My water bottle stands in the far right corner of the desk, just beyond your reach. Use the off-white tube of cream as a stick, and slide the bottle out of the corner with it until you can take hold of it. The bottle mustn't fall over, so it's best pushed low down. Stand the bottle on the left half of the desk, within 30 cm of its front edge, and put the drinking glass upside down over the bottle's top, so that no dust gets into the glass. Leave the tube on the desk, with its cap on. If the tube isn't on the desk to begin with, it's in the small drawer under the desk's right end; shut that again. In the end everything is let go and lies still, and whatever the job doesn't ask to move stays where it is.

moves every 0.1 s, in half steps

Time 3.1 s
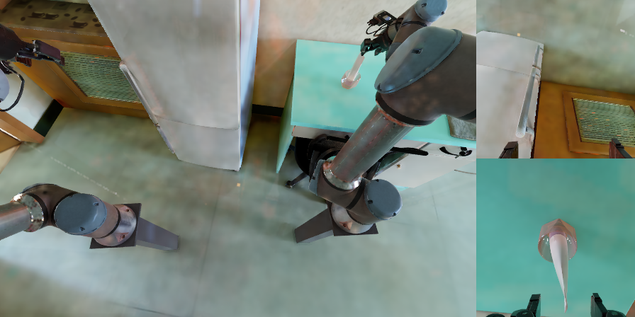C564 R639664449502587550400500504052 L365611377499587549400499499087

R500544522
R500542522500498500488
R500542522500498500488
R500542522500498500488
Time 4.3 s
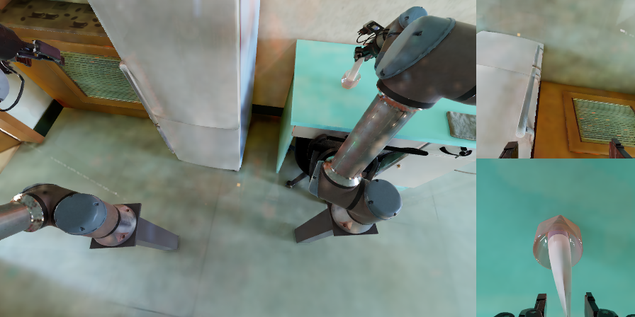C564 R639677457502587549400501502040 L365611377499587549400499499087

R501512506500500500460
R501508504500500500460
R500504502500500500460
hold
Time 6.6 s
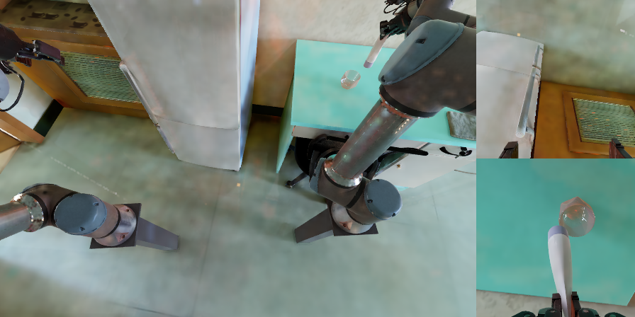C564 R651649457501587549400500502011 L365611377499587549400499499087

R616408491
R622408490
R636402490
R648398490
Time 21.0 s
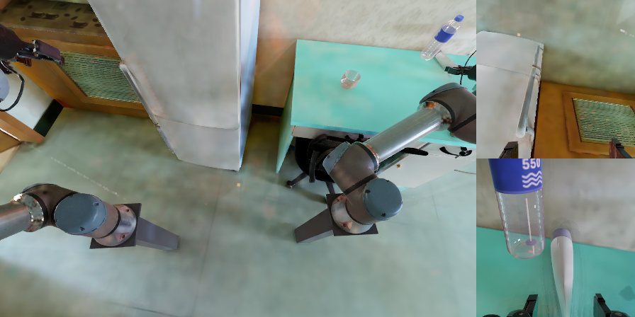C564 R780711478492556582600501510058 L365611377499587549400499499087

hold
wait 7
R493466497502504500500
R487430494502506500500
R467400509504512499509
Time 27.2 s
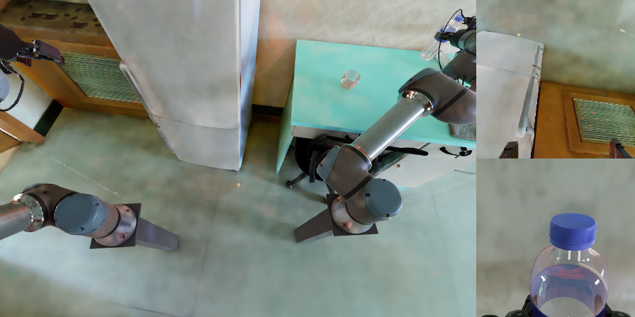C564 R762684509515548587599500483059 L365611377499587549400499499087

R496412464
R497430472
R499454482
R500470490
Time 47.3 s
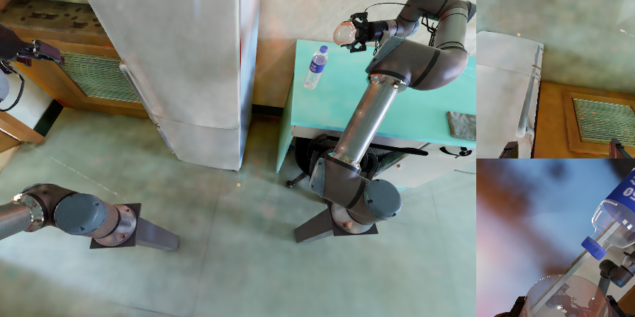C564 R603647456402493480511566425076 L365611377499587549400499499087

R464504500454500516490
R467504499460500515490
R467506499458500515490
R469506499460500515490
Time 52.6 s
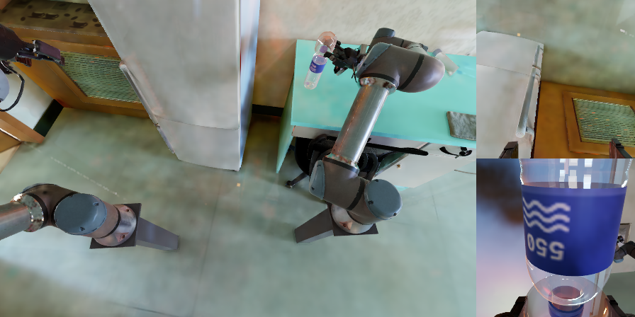C564 R590660456408461499500500400076 L365611377499587549400499499087

R502550500
R500552500
R500550500
R500546500
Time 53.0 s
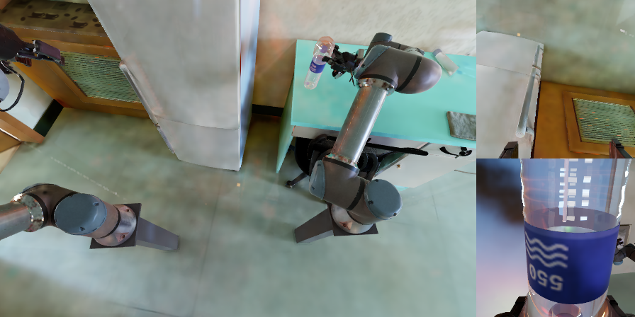C564 R590665456408461499500500400076 L365611377499587549400499499087

R500540500
R500532500
R500526500
R500518500
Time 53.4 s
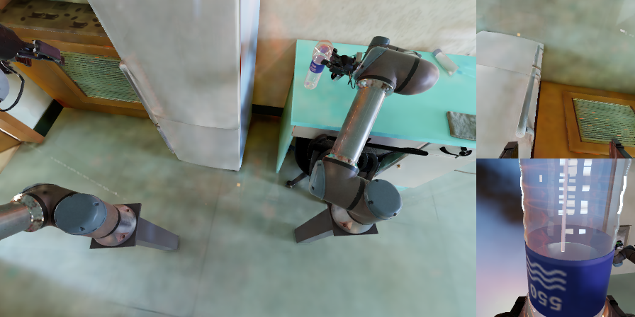C564 R590669456408460500500500400076 L365611377499587549400499499087

R502514500
R500510500500500500514
R502506500500500500512
R500506500500500500512
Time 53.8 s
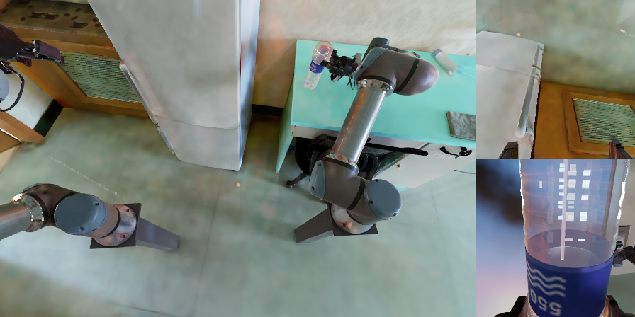C564 R590670455408460499501500400076 L365611377499587549400499499087

R500504500500500500512
R500504500500500500512
hold
hold
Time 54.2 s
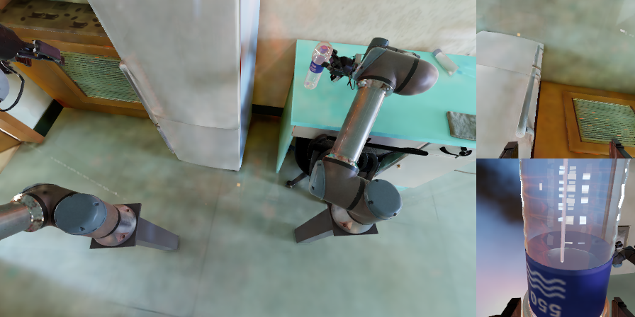C564 R590670455408460499501500400087 L365611377499587549400499499087

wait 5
R518488501
R535478500
R555466501
R571454501
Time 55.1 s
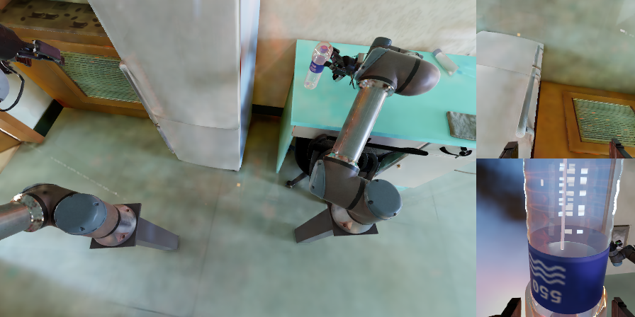C564 R593669456408460500500500400087 L365611377499587549400499499087

R585442500
R595436499
R605428499
R613424500
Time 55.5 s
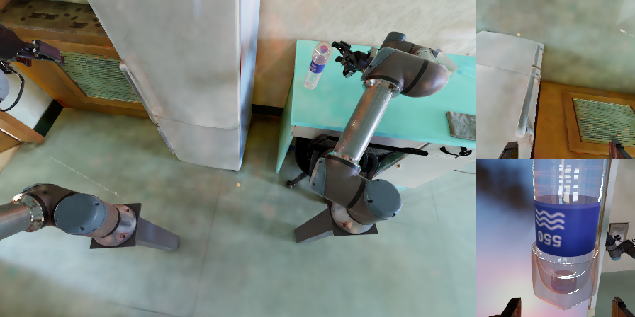C564 R604662456408460500500500400087 L365611377499587549400499499087

R589438500
R562456498
R536474498
R518488499
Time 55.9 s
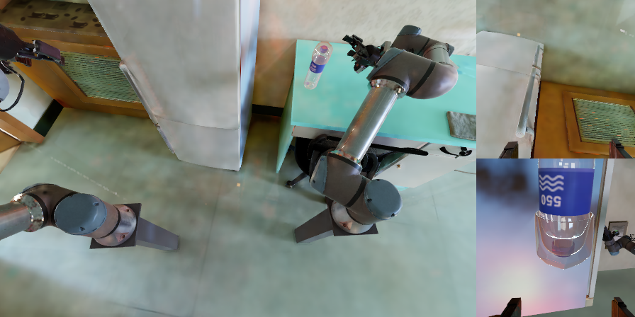C564 R613656456408461499500500400087 L365611377499587549400499499087

R508494499
R504498499
hold
hold
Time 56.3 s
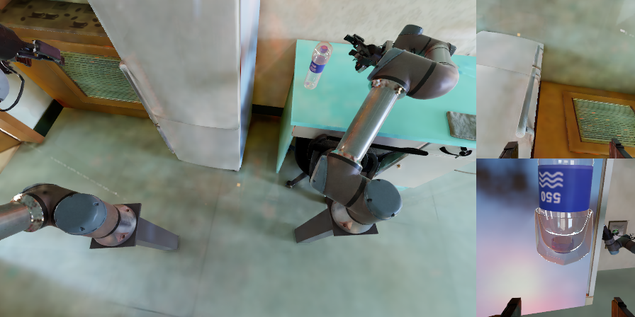C564 R614656456408460499501500400087 L365611377499587549400499499087

hold
hold
hold
hold
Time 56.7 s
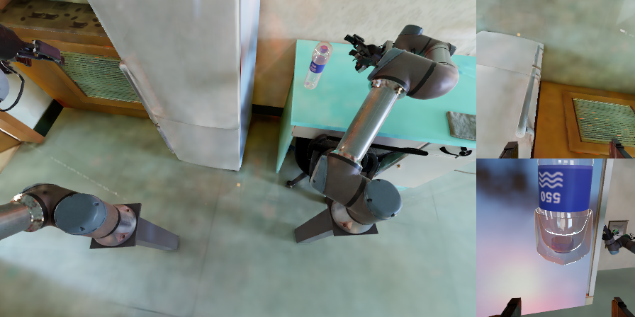C564 R614656456408460499501500400087 L365611377499587549400499499087

hold
hold
hold
hold
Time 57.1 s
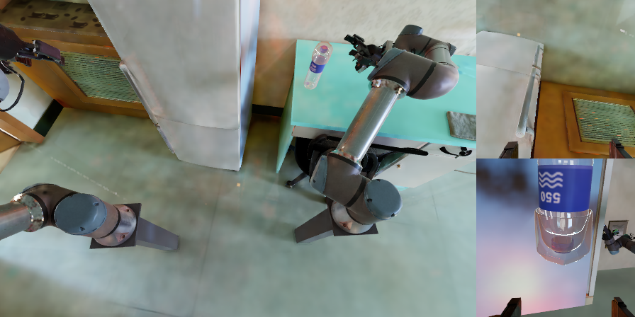C564 R614656456408460499501500400087 L365611377499587549400499499087

hold
hold
hold
hold
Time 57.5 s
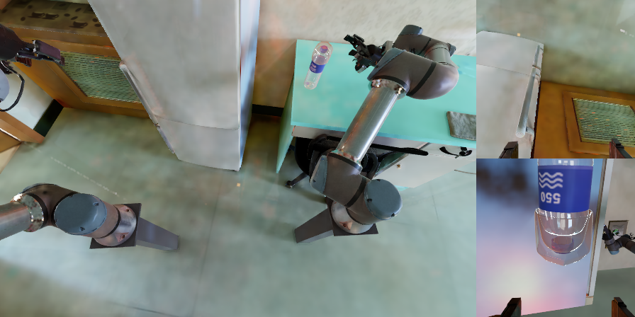C564 R614656456408460499501500400087 L365611377499587549400499499087

done
